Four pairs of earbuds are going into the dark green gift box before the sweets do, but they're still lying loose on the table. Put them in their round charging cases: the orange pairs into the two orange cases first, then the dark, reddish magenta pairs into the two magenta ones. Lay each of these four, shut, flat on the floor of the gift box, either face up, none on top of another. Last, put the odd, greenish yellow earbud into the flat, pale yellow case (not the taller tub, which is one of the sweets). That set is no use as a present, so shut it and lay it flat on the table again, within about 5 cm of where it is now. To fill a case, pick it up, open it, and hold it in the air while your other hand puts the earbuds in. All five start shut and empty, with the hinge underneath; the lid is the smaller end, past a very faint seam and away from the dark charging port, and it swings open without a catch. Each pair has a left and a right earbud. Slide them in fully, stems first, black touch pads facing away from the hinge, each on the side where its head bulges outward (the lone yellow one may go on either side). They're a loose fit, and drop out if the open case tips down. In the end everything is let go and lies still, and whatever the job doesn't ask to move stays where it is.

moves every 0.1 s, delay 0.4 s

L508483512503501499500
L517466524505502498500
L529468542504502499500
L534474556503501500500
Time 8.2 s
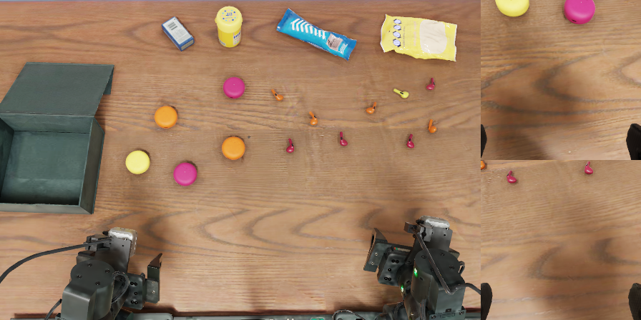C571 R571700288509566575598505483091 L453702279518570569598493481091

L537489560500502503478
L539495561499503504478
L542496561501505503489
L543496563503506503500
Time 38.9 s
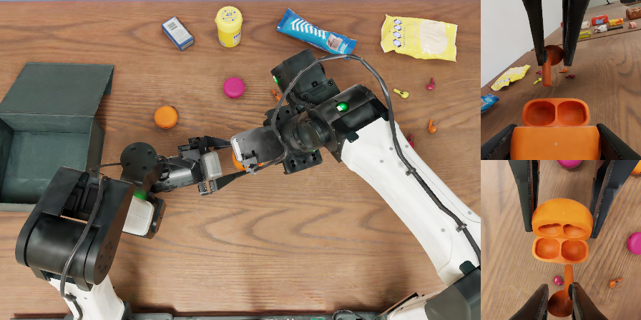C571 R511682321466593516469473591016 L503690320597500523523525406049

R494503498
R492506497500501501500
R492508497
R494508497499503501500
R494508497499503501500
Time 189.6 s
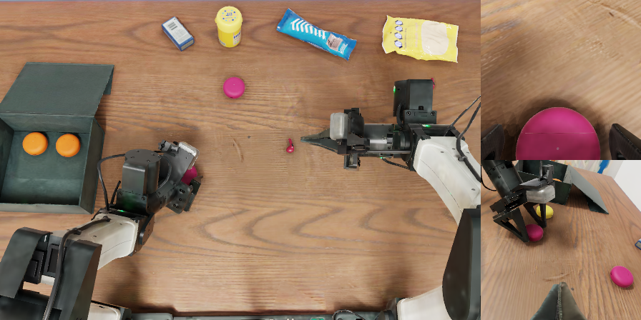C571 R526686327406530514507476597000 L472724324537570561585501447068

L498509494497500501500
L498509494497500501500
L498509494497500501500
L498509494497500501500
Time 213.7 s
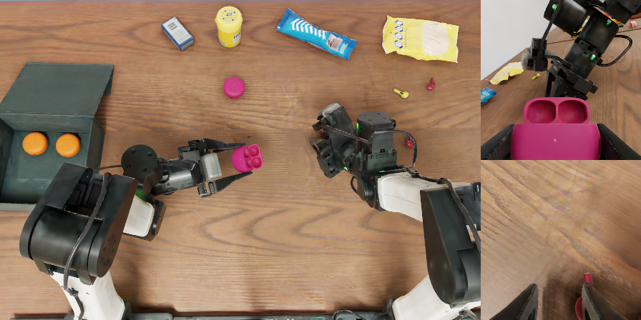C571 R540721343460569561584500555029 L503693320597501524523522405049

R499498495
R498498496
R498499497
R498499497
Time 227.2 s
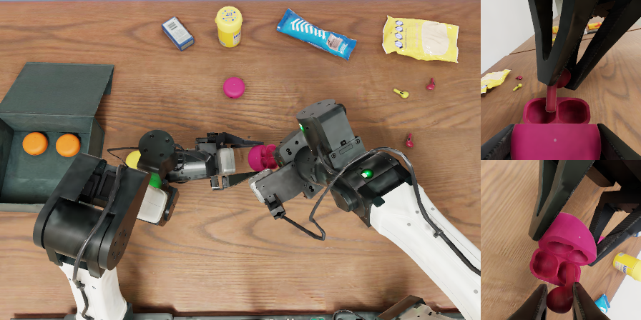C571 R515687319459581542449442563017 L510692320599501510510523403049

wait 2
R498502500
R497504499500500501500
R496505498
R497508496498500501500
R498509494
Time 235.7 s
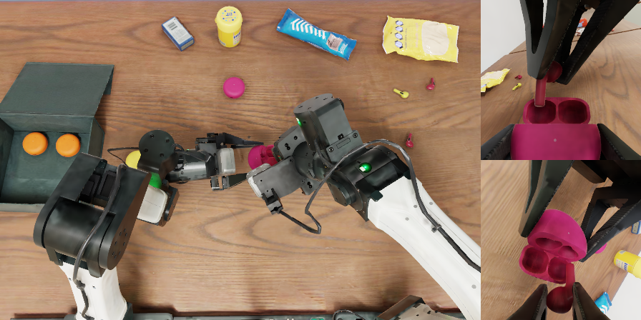C571 R515686320460582541450443565017 L510693320599501510510522403049

R500505495
R499504496
R499504496
R499504496
R499504496
R499504497
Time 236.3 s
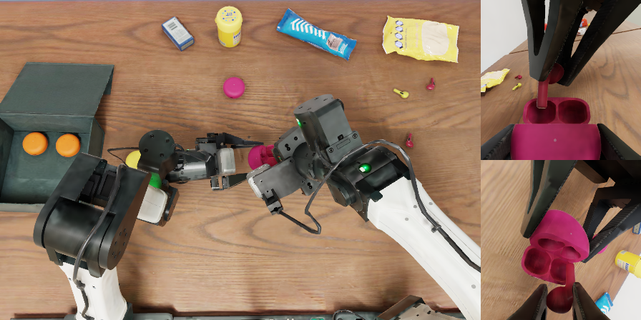C571 R515686320460582541450443565017 L510693320599501510510522403049

R500504497
R500502497
R499502498
R499502498
R499502498
R499502497
R499503497
R499503497
R499503497
R499502497
R499502498
R499502498
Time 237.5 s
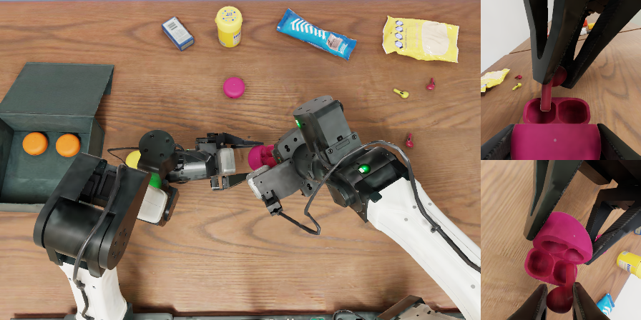C571 R515687320460582540450444566017 L510693320599501510510522403049

R499502498
R500502498
R500502498
R500502498
R499502498
R500502498
R500501498
R499501498
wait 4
R498502498
R497503498
R496504497500499501500
R496504497
R497503497
R497502498
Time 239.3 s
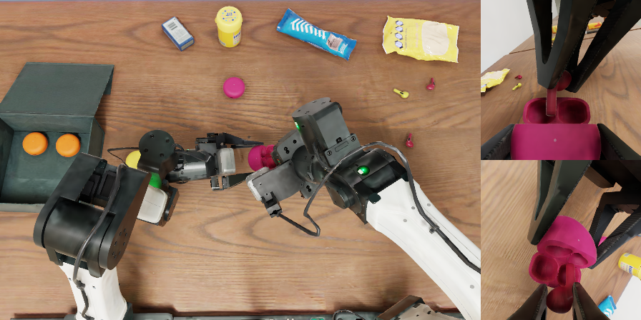C571 R514688319460582540450444566017 L510693320599501510510522403049

R498501500
hold
hold
hold
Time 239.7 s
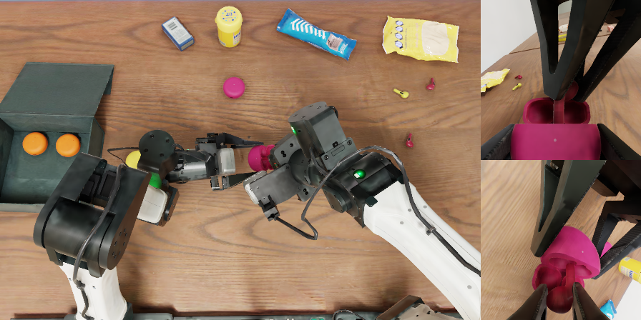C571 R513689318459582539450443565017 L510693320599501510510522403049

R498500500500499500500
R495499499501498501500
R495498499
R496499499
R497500499
R497500499
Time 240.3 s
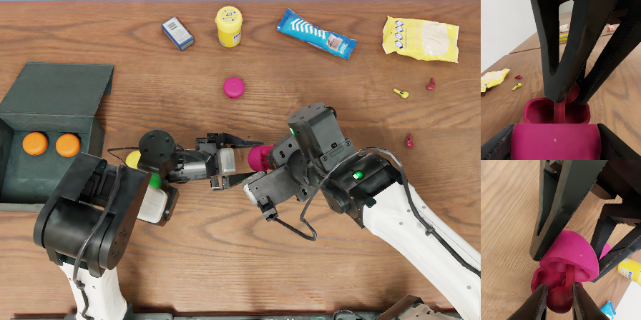C571 R512689318458582540450443565017 L510693320599501510510522403049

R496500498
R496501499
R496503499500500502500
R496504499
R496504498
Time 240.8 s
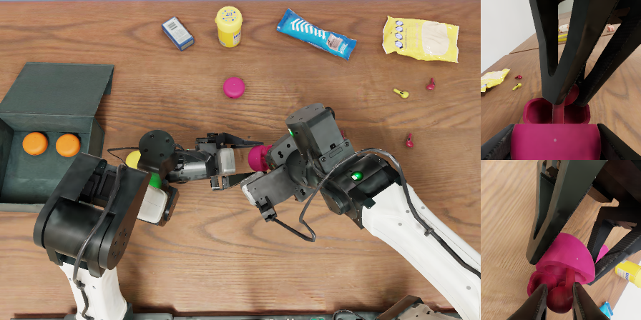C571 R512689318458581540450442564017 L510693320599501510510522403049

R497504498
R498505498
R498504498
R499503498
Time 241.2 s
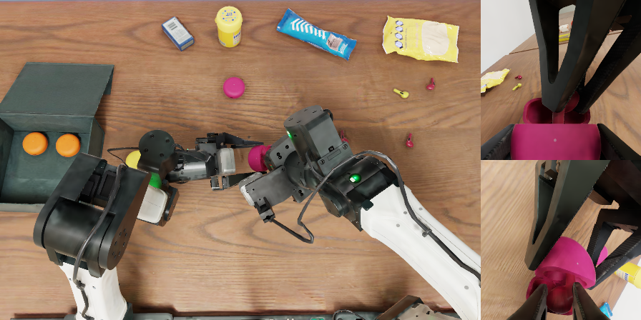C571 R511689318457581541450441564017 L510693320599501510510522403049

hold
hold
hold
R499501500500500500514
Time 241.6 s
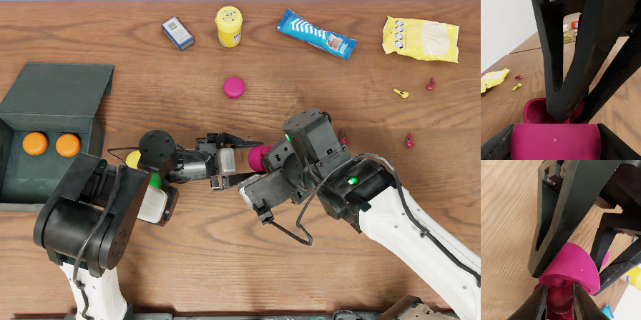C571 R510690317456580541451441564017 L510693320599501510510522403049

hold
R500501500500500500496
R501502499499500500490
R501502499
R501502499
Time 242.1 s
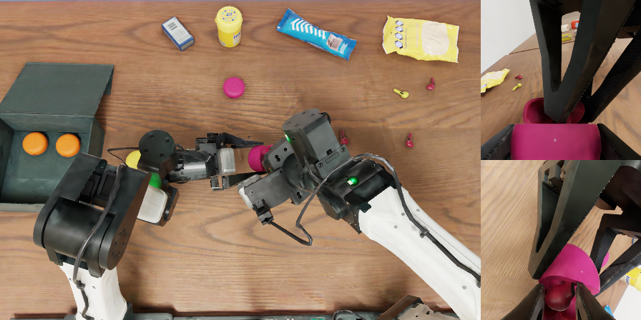C571 R510690317456580541451441564025 L510693320599501510510522403049

R501502499
R501502499
hold
hold
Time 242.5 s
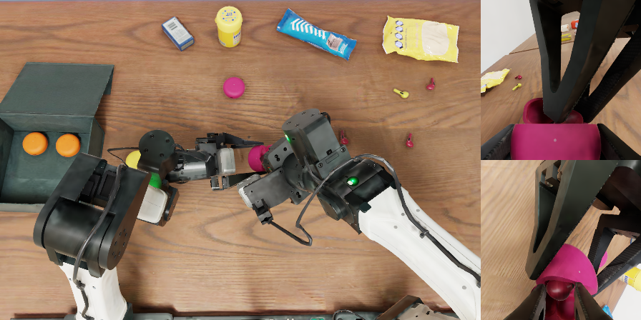C571 R510690318456580541451440564019 L510693320599501510510522403049

R501502499
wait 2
R501494501501500501506
R501486501503500502506
R501479504487509510500
R502474507471518517500
R501468512461526525500
R499469510457529529500
R507475502469525524500
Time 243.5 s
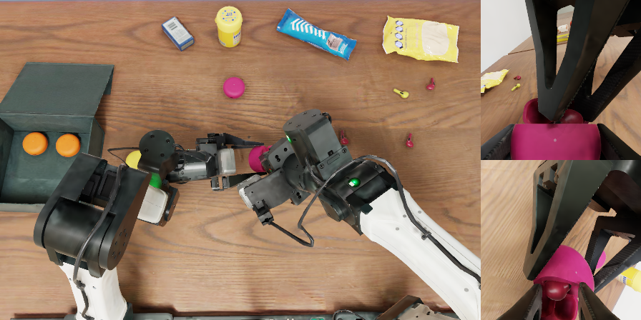C571 R510690317455579541451440563024 L511693319600501510509522403049

R514477500483521517500
R522487502491525512506
R529498503493531510506
R531509508493536510500
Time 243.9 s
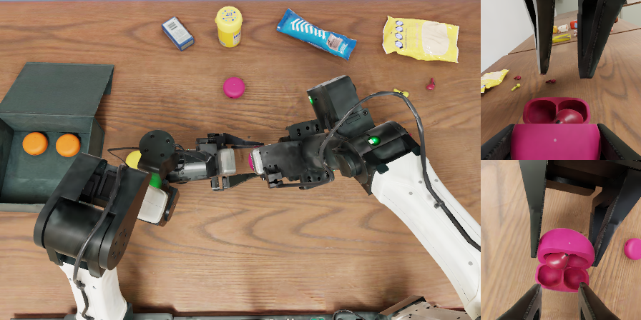C571 R515685317448583519482468593024 L511693319600501510509522403049

R531513512493539510500
R532514515494541509500
R533515517495542509500
R534516518496543509500
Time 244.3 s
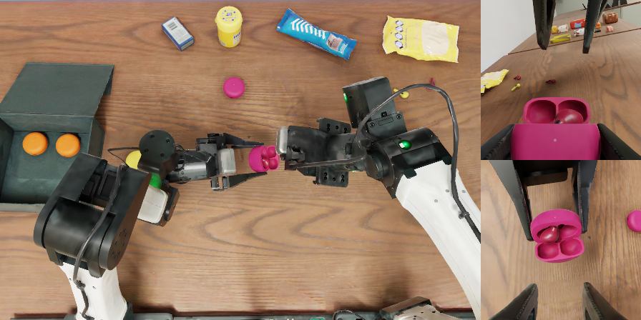C571 R522683318443578525513478597030 L511693319600501510509522403049

R535518519496544509500
R535520519497544509500
R535521520498545509500
R536526519498546508500
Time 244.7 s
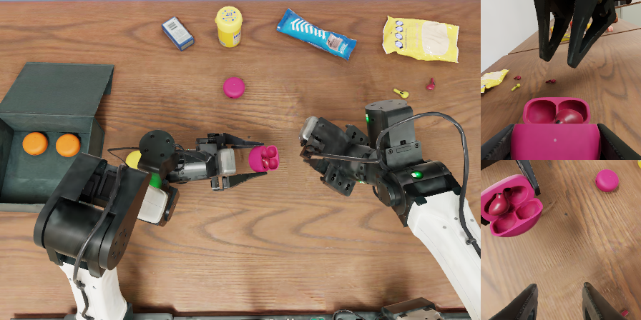C571 R530689322448573544551484585030 L511693319600501510509522403049

R536529520498546507500
R536532519499546506500
R535533518500546505500
R534533519502544504500
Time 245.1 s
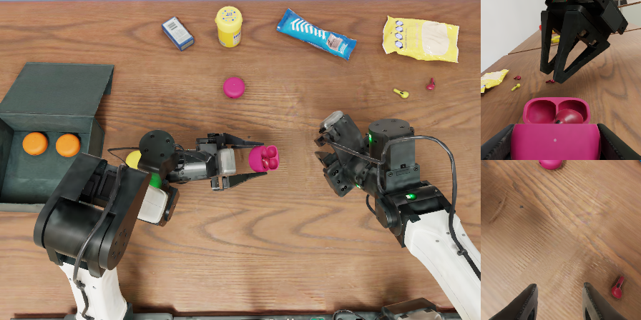C571 R538696328463569562581492558030 L511693319600501510509522403049

R534533521503543503500
R527528522503531502500
R520519523504521500500
R514511513502512498500
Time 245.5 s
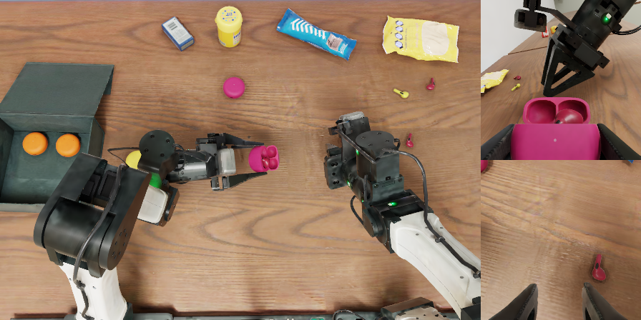C571 R546706334485566574598499520030 L511693319600501510509522403049

R511507505500507497500
R508500505502505497500
R507499505502504497500
R507500504501504497500
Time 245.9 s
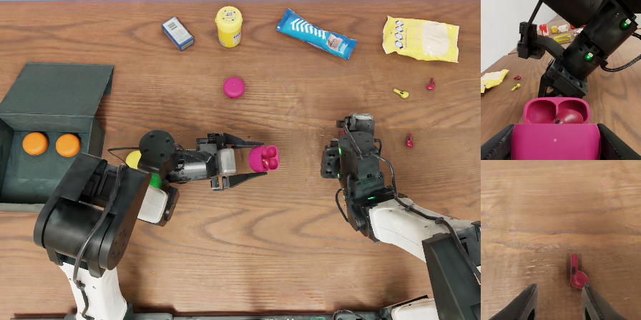C571 R551716339503565576600502494030 L511693319600501510509522403049

R507501503500504497500
R507500503500504497500
R506500503500504497500
R506500503500503497500
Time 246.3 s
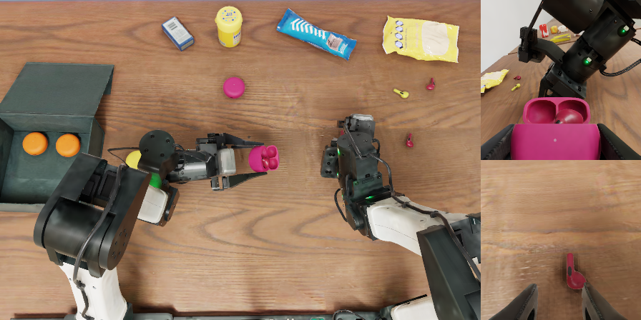C571 R552717340505564576600502492030 L511693319600501510509522403049

R507500503500503497500
R506500503500503497500
R506500503500503497500
R506500503500503497500
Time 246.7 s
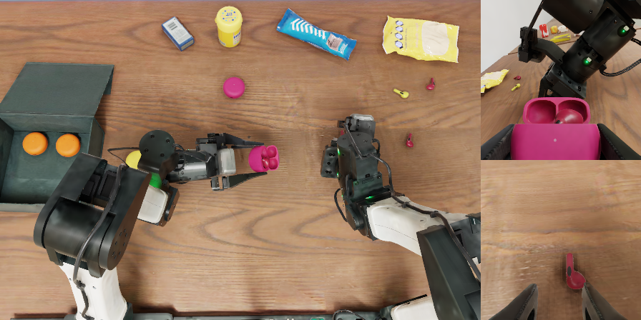C571 R552717340505564576600503491030 L511693319600501510509522403049

R506500503500503497500
R506500503500503497500
R506500503500503497500
R505500503500503497500
R504499503501502498500
R502497504
R500497504
R500497504
R500497504
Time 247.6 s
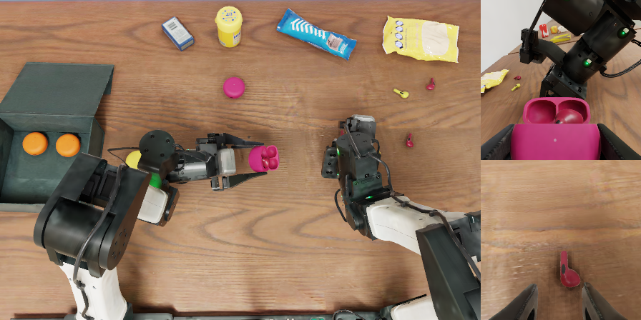C571 R553717339508565576599501489030 L511693319600501510509522403049

R500497504
R500497504
R500496504
R500496504
R499496504
R503504507502499500500
R506512510502498500500
R506519510
R502520507498497499500
R499514506499497499500
R498507508500497500500
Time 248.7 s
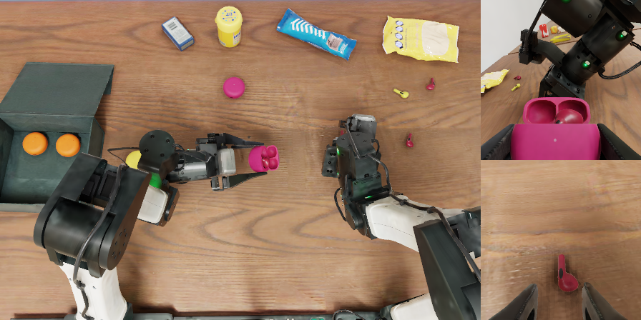C571 R554718341509563577599501488030 L511693319600501510509522403049

R498501508501497501500
R498500506
R497500505
R497500504
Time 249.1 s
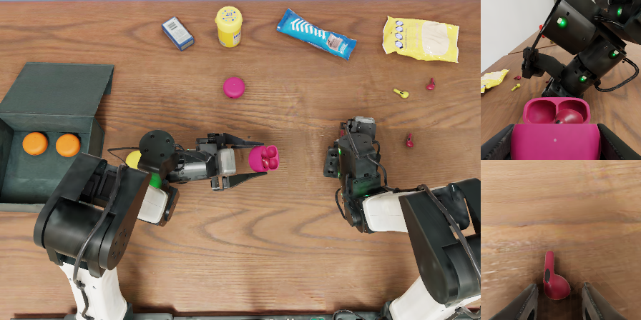C571 R556725342509565576599500488030 L511693319600501510509522403049

R497500504
R497500504
R497500504
R497500504
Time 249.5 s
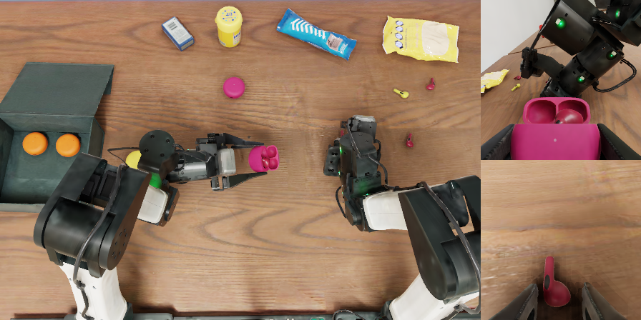C571 R556725343509564576599500488030 L511693319600501510509522403049

R498500504
R498500502
R499500501
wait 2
R499500501500500500495
R499500501500500500495
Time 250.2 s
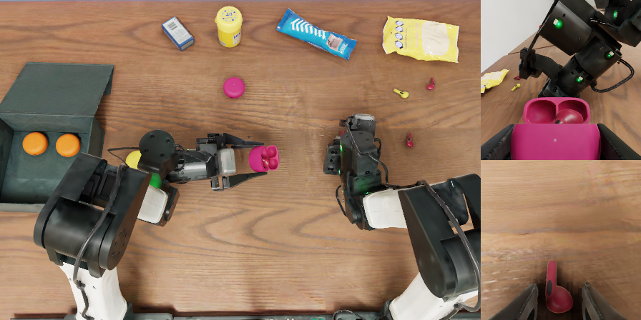C571 R556725344508564576599500490030 L511693319600501510509522403049

R500500501500500500491
R500500500500500499491
R501500500500501499491
R501500500500501499491
R501500500500501499493
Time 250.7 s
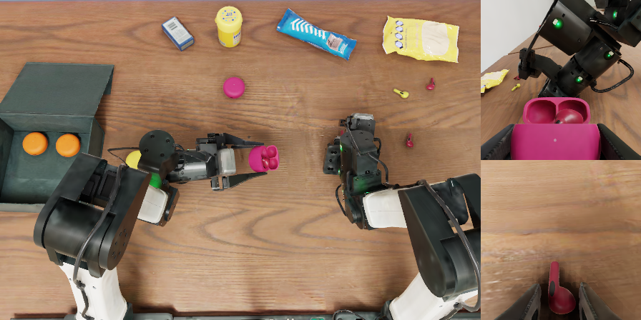C571 R555725344507564576600501491024 L511693319600501510509522403049

R501500500500501499493
R501500500500501499495
R501500500500501499495
R496470507504499500506
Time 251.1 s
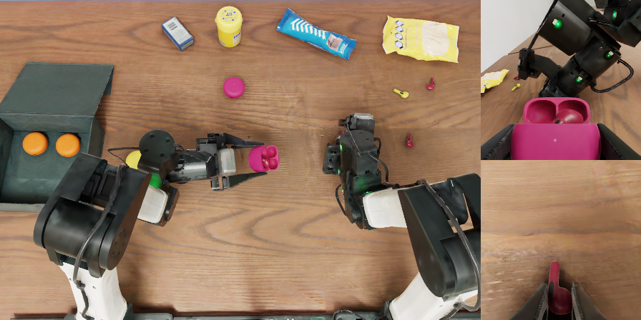C571 R555725344506564577600501491016 L511693319600501510509522403049

R491441515508498501500
R486428510506486500500
R482423508504475500500
R477435497499465498500
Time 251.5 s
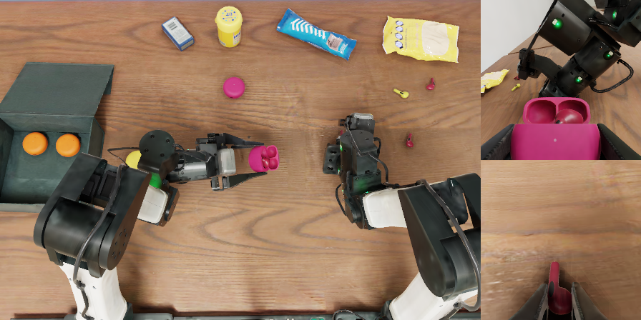C571 R555725344506565576600501491016 L511693319600501510509522403049

R475443493497460497500
R469445490497456495500
R466444490498455495500
R465448489499454494500
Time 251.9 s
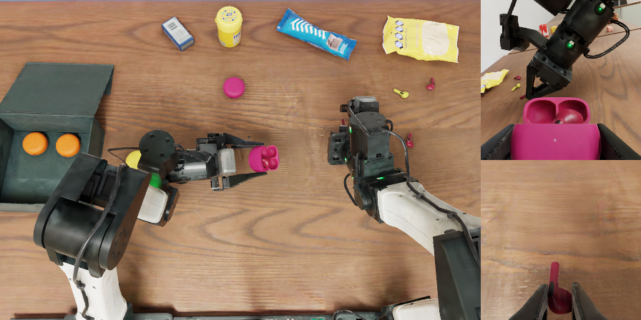C571 R553711345501567574600499500016 L511693319600501510509522403049

R467454489498455494500
R467456488499455493500
R467459489500456492500
R466461487502456492500
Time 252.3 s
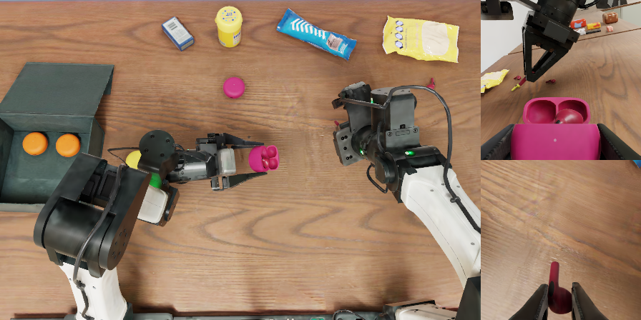C571 R547698339477580556591497542016 L511693319600501510509522403049

R463461486503456491500
R462463485504456491500
R462466485504456491500
R458478486505460492500
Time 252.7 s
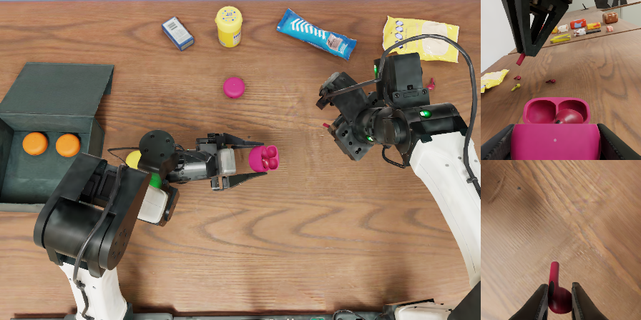C571 R541687334466587537570497572016 L511693319600501510509522403049

R455489488506464492500
R465514487502476494500
R479533487497487495500
R492529490496495497500
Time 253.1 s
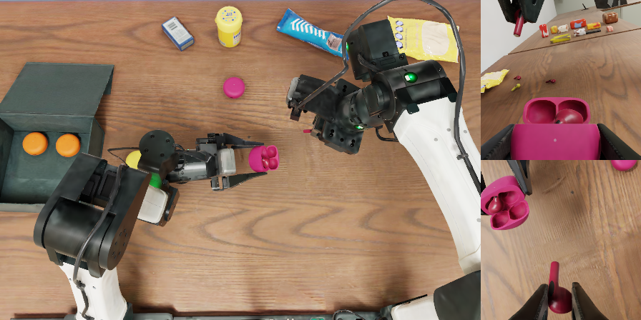C571 R528676327464592516526494596016 L511693319600501510509522403049

R499520492496498498500
R499507494
R498503495
R498503495
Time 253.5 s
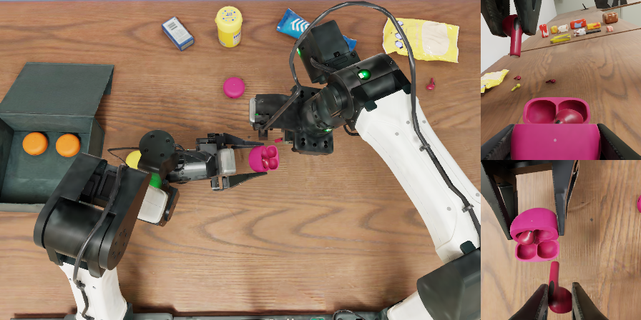C571 R517679324467594508501492600016 L511693319600501510509522403049

R498503495
R498503494
R498503494
R498503494
R498503494
R498503494
R498500495
R498498497
R498496498
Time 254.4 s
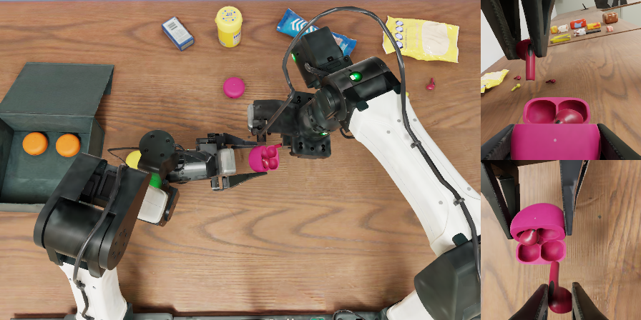C571 R518682324468595506500493600016 L511693319600501510509522403049

R499496498
R499497498
R499496498
R499496498
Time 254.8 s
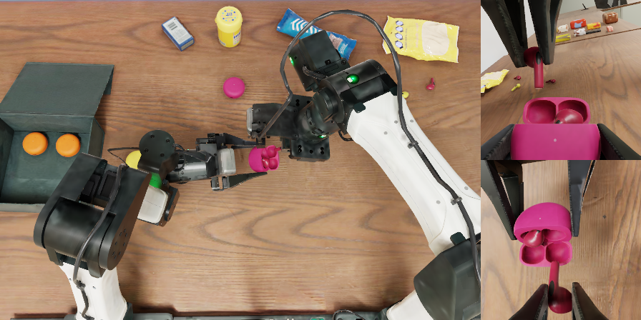C571 R517684323469595505500495600016 L511693319600501510509522403049

R499496499
R499496499
R499496499
R499496499
R499496499
R499496499
R499496499
R497499498500501501500
R495501497499502500500
R493503497499503500500
R493506497498504500500
R495508497498505500500
R495510497498505500500
R497507498498504500500
R499503498498503499500
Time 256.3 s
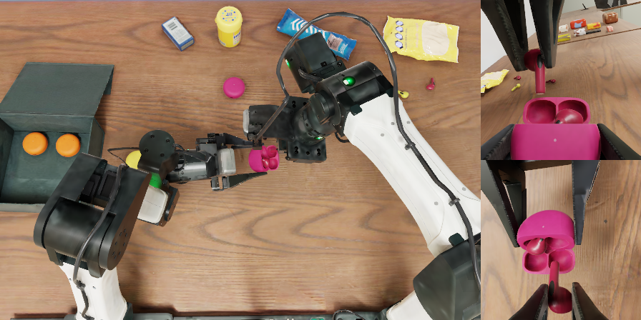C571 R516684322468595505499494600016 L511693319600501510509522403049

hold
hold
R499503500
R498504500500502500500
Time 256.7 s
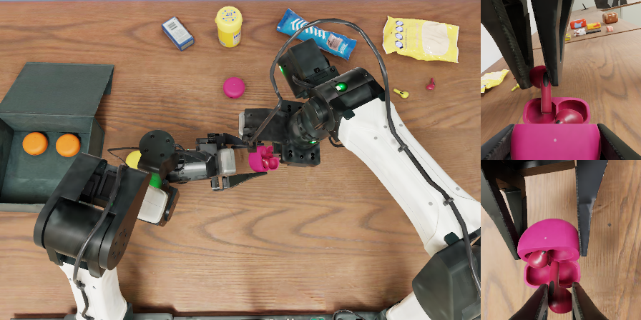C571 R514686321468595505502496600016 L511693319600501510509522403049

R497505499
R497506498
R497503497
R497502498
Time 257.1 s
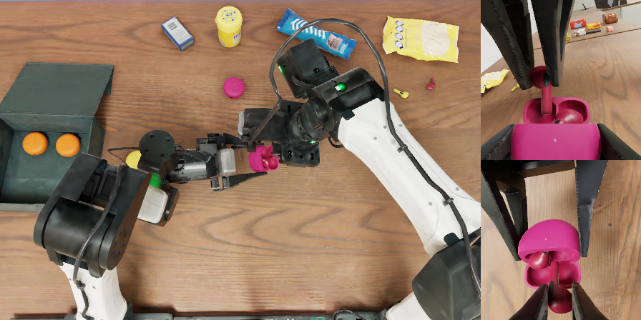C571 R514686321468595505502496600016 L511693319600501510509522403049

R498501499
hold
hold
hold
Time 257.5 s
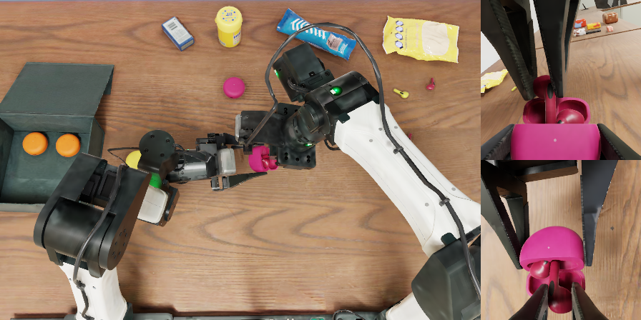C571 R512687321468594505502496600016 L511693319600501510509522403049

hold
hold
hold
hold
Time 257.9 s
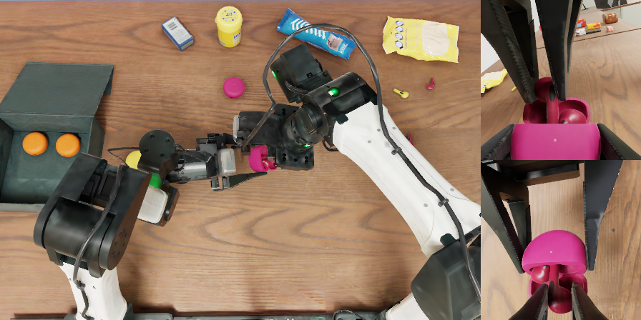C571 R512687320467594504503496600016 L511693319600501510509522403049

hold
hold
hold
R498500499
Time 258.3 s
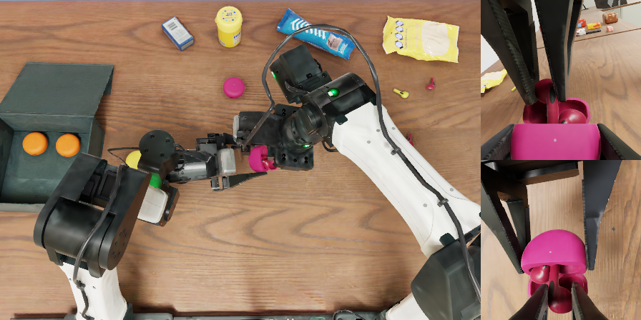C571 R512688320468595505504496600016 L511693319600501510509522403049

R496500499500499501500
R496499499
R497499499
R497499500
R497499500
R497500500501499501500
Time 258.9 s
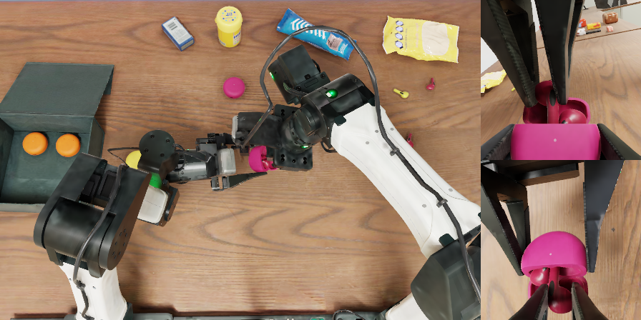C571 R511688320468595505503496600016 L511693319600501510509522403049

R496502500
R497503500
R498503500
R498503501
R498503501500500501500
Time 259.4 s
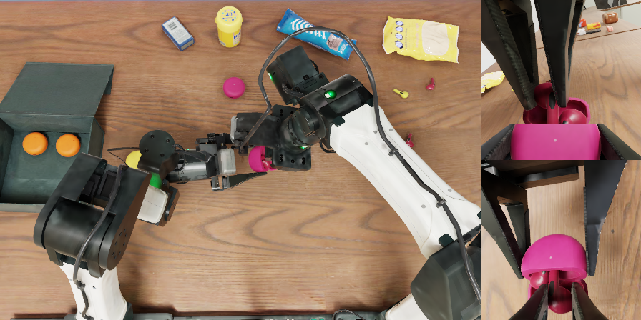C571 R511688320468595505503495600016 L511693319600501510509522403049

R499503500
R499502499
hold
hold
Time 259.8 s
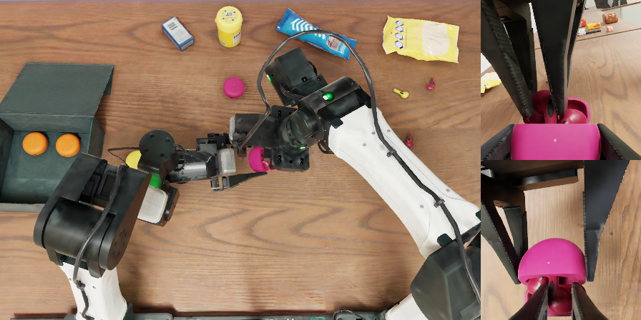C571 R510689321467594507503494600016 L511693319600501510509522403049

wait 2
R497493506502500502514
R494484512505500503505
R494484512505500503500
R494485511504500503495
